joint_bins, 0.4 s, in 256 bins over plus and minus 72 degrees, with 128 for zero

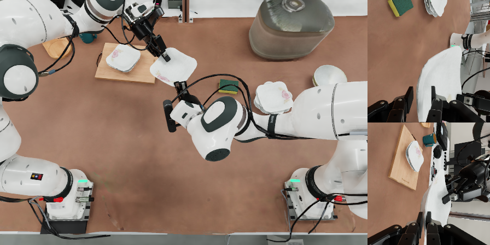R joints 84 3 -14 -129 -99 135 41, 337 39 309, 86 34 -39, 38 8 92, 10. L joints -8 30 -22 -90 -41 96 27, 468 89 294, -57 -60 -57, -38 -42 82, 32. Camera -92 7 1032, 36 1 -93, 0 -100 -1

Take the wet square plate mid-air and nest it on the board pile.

128 128 128 128 128 128 128 1 128 128 128 129 128 127 128 82
